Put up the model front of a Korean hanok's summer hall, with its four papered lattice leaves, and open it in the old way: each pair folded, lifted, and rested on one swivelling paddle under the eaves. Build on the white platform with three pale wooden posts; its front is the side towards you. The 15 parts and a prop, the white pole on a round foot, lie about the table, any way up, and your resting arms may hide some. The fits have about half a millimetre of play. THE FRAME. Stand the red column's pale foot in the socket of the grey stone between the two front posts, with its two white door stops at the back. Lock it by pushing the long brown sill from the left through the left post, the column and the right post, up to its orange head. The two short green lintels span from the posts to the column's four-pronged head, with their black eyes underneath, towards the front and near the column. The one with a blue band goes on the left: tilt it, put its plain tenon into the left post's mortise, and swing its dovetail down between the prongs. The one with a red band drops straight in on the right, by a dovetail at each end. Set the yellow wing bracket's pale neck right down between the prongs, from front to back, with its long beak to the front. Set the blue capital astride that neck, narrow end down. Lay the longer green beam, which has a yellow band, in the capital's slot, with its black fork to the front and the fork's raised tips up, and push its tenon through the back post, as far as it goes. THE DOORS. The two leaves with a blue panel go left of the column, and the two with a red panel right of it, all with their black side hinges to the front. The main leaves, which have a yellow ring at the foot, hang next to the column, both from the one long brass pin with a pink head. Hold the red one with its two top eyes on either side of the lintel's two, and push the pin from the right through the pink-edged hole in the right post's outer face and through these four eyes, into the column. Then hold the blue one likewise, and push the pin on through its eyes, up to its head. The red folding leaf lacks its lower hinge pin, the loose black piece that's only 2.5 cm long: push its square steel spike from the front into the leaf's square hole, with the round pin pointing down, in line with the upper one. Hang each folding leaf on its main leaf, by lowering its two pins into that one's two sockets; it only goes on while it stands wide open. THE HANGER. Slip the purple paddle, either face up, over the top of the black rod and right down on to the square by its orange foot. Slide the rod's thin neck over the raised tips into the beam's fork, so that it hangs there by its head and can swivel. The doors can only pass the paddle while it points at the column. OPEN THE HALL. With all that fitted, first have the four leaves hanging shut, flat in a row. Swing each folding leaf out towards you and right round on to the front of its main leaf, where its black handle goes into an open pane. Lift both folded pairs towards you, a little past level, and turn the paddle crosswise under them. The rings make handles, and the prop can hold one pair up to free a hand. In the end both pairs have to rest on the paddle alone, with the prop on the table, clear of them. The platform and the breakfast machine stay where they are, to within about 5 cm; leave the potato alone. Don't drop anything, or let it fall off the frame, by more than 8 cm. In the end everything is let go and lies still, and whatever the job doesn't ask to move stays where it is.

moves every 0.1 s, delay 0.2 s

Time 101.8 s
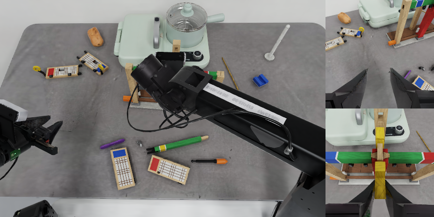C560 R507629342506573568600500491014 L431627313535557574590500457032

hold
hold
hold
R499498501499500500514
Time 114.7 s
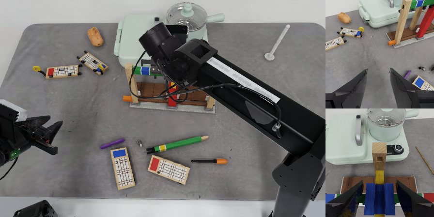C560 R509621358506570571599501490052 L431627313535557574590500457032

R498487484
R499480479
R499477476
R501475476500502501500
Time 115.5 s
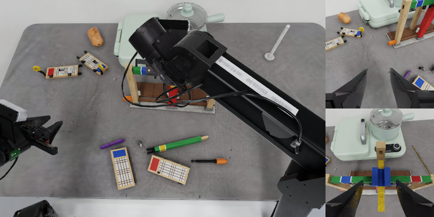C560 R507606344506570571599505486051 L431627313535557574590500457032

R501539453486536517495
R501556460485540514494
R501560463486541511500
R502563467488540506495
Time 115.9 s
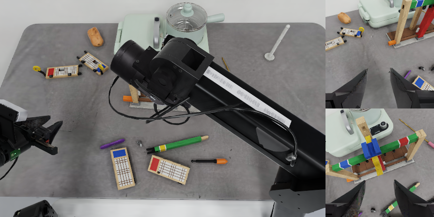C560 R506616327516581556583520448043 L431627313535557574590500457032

R503563469489539503500
R503564473491535499500
R503564476491533496500
R502559482492525493500
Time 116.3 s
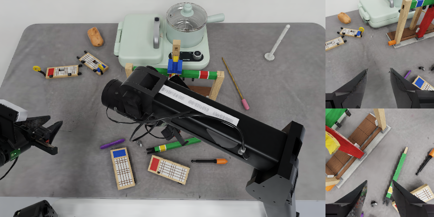C560 R506639317533588534549515414039 L431627313535557574590500457032

R502555486492519492500
R502539492494512494500
R502527495495507496500
R502512497496503497500
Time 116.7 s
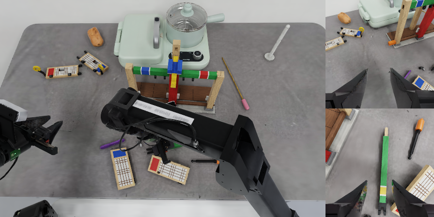C560 R505660313545587517526505404039 L431627313535557574590500457032

R503506496497501497500
R504503496497501497500
R504503496497501497500
R504503496497500497500
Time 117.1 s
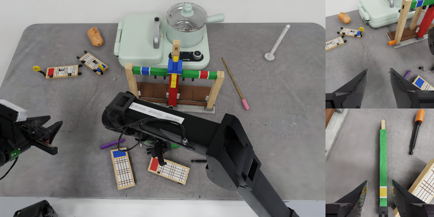C560 R504663313546587515524504403039 L431627313535557574590500457032

R505502495497500497500
R505502496497500497500
R505502496497500497500
R505501496497500497500
R505501496497500498500
R505501496497500498500
R505501496497500498500
R505500496497500497500
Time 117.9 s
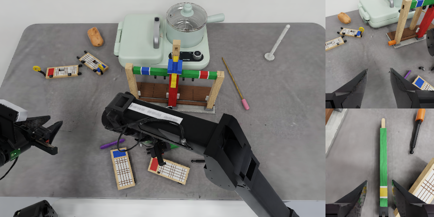C560 R504664313547587515524503403039 L431627313535557574590500457032

R505500495497500497500
R505500496498500498500
R504500497
R503500497
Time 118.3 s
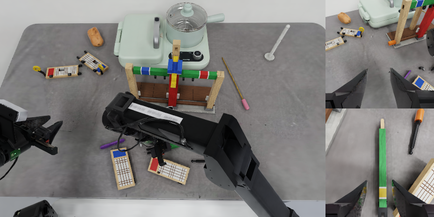C560 R504664313547587514524503403039 L431627313535557574590500457032

R502499498
R502499498
R502499498
R502499498
R503499497
R503499497
R502499498
R502499498
R502499498
R503499497
R503499497
R507507498
R512514499498500498500
R514519501
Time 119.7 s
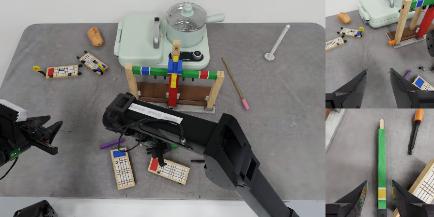C560 R505665312548587513524502403039 L431627313535557574590500457032

R513519502
R510515502
R508511502
R505505501500499499467
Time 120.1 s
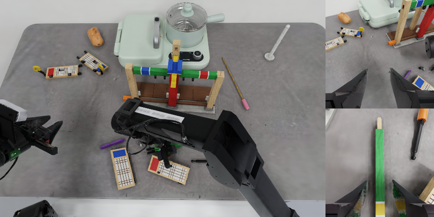C560 R509671313548587512523501403039 L431627313535557574590500457032

R503500500500499499467
R503498499500499499481
R503498499499499498493
R503498499499499498493
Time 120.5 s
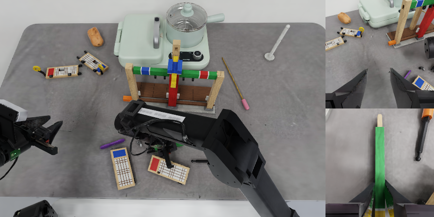C560 R510674313547587512523501403014 L431627313535557574590500457032

R503498499499499498493
R504486498 L495504511497498501500
R504474498 L491507522495496501500
R500462495500496500490 L485515537491491502500
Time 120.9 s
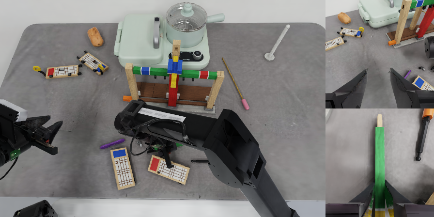C560 R510673314547587513523501403014 L431627314535558573590500457032

R497457492500493502490 L483519546489489503500
R491448487501487505490 L480523553486486503500
R488441483502482508490 L479525556486485503500
R488435482503478509490 L479526557486485503500
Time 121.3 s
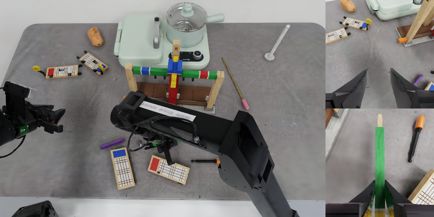C560 R508660313543589516528504404014 L427634328528569567594496465032

R490434484504476509490 L480527556485485503500
R493434486505474508490 L479526556484486503500
R495434488506473508490 L479527554484486503500
R497433495508470506490 L479528552483486503500
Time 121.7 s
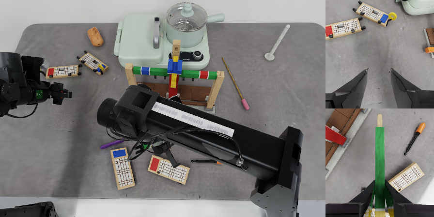C560 R501633305519593532554517418014 L419645353513583554599495484032

R499433500510469505490 L480529550483486503500
R502438516513465498490 L481528545483487502500
R503443529516463493490 L483528539484488502500
R508469549513467484490 L488524527486491502500
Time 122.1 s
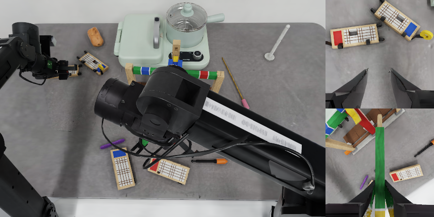C560 R498608305494589545578532446014 L412654374503592539600497501032

R511494560510471476490 L492521517488492502500
R515518560503478474490 L496514506492495501500
R517526553499483477490 L498510499495497501500
R514526537498489484490 L499506497497499501500
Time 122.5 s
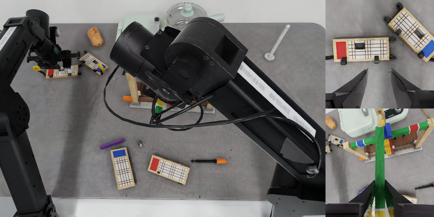C560 R502603325497585552596516479014 L409660384498596528599499510032

R509525525497492489490 L499505498
R503519513499495495490 L499506498
R499514507500497499490 L498506498
R497507504 L498506498
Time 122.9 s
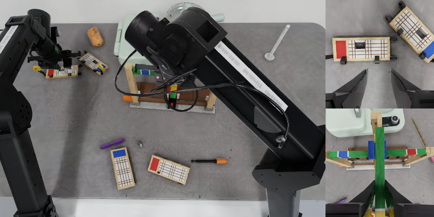C560 R508613336507587549599499489014 L409660383498596527599499511032

R498500503 L499506498
R498500501 L498506498
R499501501 L498506498
R499501501 L499506498
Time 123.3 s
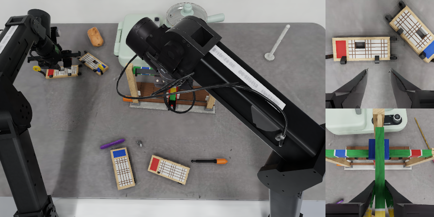C560 R507615337506587549599499489014 L409660383498596527599499511032

R499501501 L499506498
R499500502 L498507498
R499501502 L499507498
L498506499
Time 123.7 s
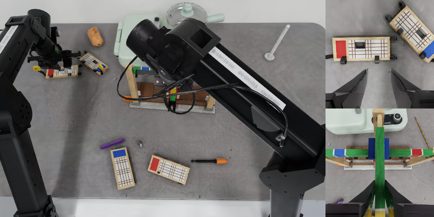C560 R507616337506587549599499489014 L409660383498596527599499511032

L499506498
R499498501 L498506498
R499498501 L498506498
L499507498
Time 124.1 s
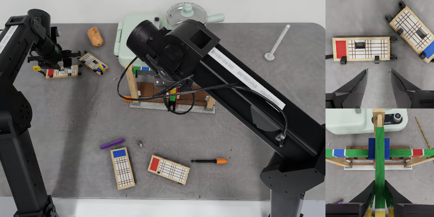C560 R507616337506587549599500489014 L409660383498596527599499511032

L499507498
L498507498
L498506498
L499506498
L498507498
L498506498
L498506498
L499507498
R500501499 L499507498
R500502499 L499506498
R500506499 L498506498
R500509500 L499507498
R499511500 L498507498
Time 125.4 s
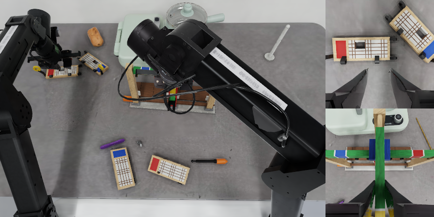C560 R507616337505587550599500490014 L409660383498596527599499511032

R499510501 L498506498
R500507501 L499506498
R500503500 L499507498
L499507498
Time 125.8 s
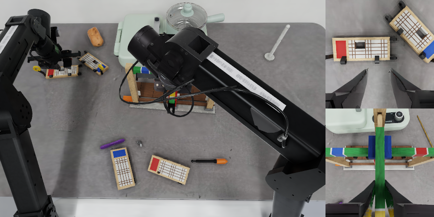C560 R507619337505587550599500490014 L409660383498596527599499511032

L499506498
L498506498
L498507498
L499507498
L499507498
L498506498
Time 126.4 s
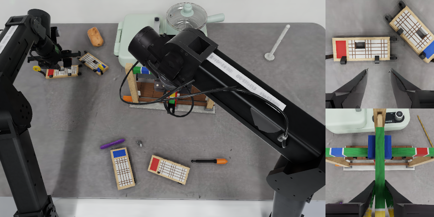C560 R507620338505587550599500490014 L409660383498596527599499511032

L498506498
L498507498
L499506498
L499506498
R501500504 L498507498
R501500507 L498507498
R500499510 L498507498
R500500511 L498506498
R500501513 L499506498
R501501515 L499506498
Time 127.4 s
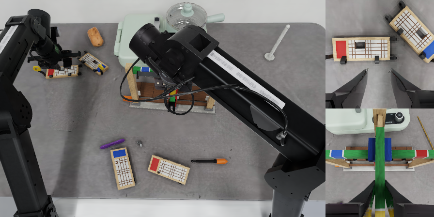C560 R507619339505587549600500490014 L409660383498596527599499511032

R501500513 L499505498
R501500512 L499505498
R501499513 L499505499
R500499513 L499505499
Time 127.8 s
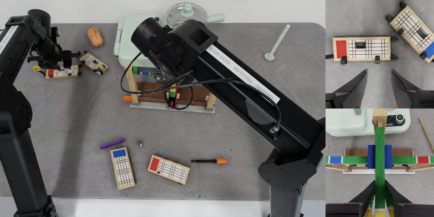C560 R507620343505587549600500490014 L409660383498596527599499511032

R500500509 L499505498
R500500505 L499504499
R500500505 L499504499
R500500505 L499504499
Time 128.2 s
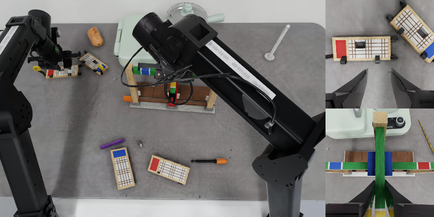C560 R508620345505587549600500490014 L409660383498596527599499511032

R500500503 L499504499
R500500501 L499504499
L499504499
L499504499
L500503499
hold
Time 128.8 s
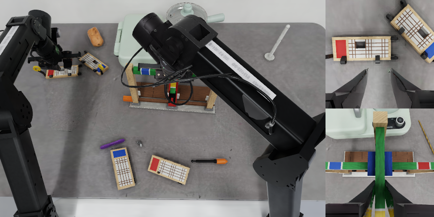C560 R508620345505587549600500490014 L409661383497597526599500511032

hold
hold
L499510502
L498520503
L498526506
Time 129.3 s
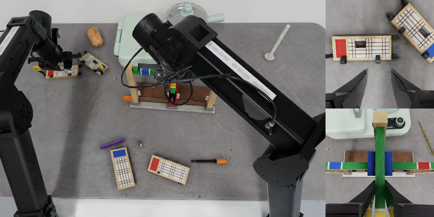C560 R508620345505587549600500490014 L409662383497597526599500511032

L497525507
L497518507
L497513505
R500499501500500500514 L498507503501499500467
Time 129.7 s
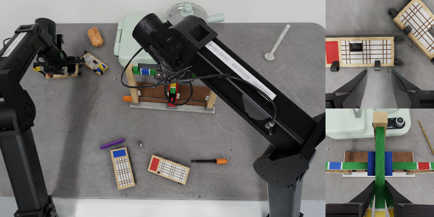C560 R508620345505587549600500490014 L409671385497597525599500511032

R500499501500500500514 L498504501500499500467
R500500500499500500511 L498502500500500500481
R500503495497499499500 L498501500500500500490
R500504493497499499500 L498501500500500500490
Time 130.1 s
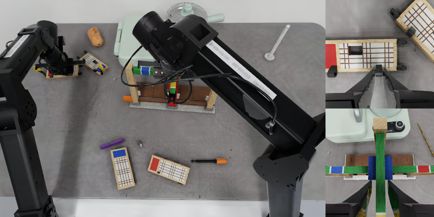C560 R507619347505586552599501489026 L408672386497597526599500511010

R501504493496499499500 L498501500500500500490
R501504493496499499500 L498501500
R500494487496498500500 L498489500
R500484481497498500500 L498476500
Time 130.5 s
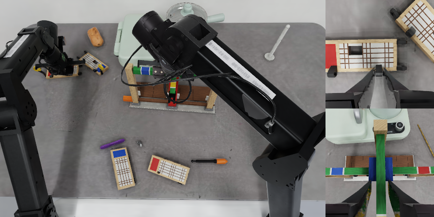C560 R507619347505585552599501489026 L408672386497597526599500511010

R500478476497498500500 L494464502502495500490
R500477474497499499500 L490459503504491500490
R515485485495499499500 L483448504509482501490
R530493494492499499500 L479438506513476501490
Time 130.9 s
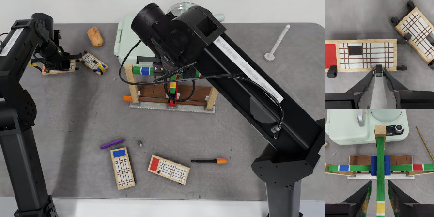C560 R507609343502584554599504490026 L406662387496596527599500516010

R548498503491497502500 L484429509518473502490
R557499504490495504500 L490427509519472501490
R560500502492493506500 L503428510521473500490
R559502498494492506500 L512429510523475499490
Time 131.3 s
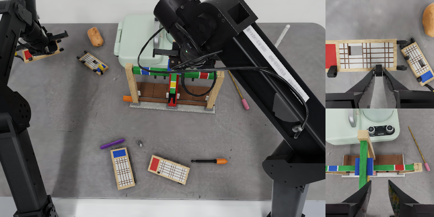C560 R523607345501587549599505489026 L400639391483589542589495545010

R558504491497491507500 L524432510524478498490
R557504487499490508500 L530434510526479497490
R554506480502489508500 L538440508526482495490
R552508476505489508500 L542442508526484494490
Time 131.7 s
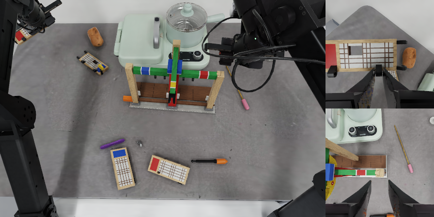C560 R546608345495588547599510492026 L406618395472577557576481562010

R548510469509488507500 L547445506526487492490
R544512466512487506500 L550450503525488491490
R538516461517487503500 L554458500523490490490
R533520459520487500500 L555458497524491489490
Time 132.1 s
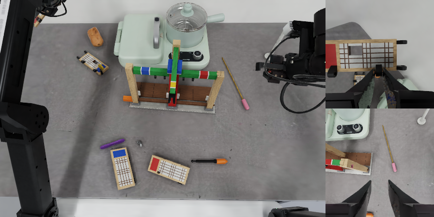C560 R573612334485582555599517502026 L427597398467558575560452564010

R523522460522487496500 L556463493522493488490
R516523463523487493500 L557462490522494487490
R506518472520489493500 L558466486520495486490
R500514481516490493500 L559469483519496485490
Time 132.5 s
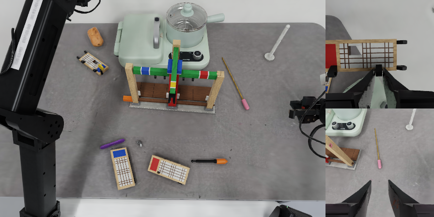C560 R587623318485567573599508513026 L450585396468541585548429552010

R494505491510492497500 L559475480517497484490
R491499496505494501500 L559481479516498484490
R489496499502495503500 L558485475514498484490
R489498498501496504500 L558486472514499483490
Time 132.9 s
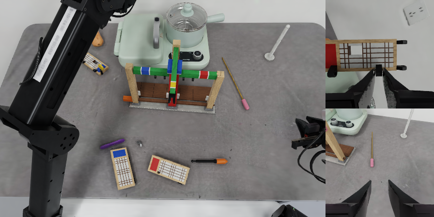C560 R590627314487558580598497518026 L475576389474528592532412536010

R489499498500496504500 L556488467513499483490
R490499498500496504500 L556492466511500483490
R490499498500496504500 L552493462510500483490
R490498498501496504500 L551497461509500484490
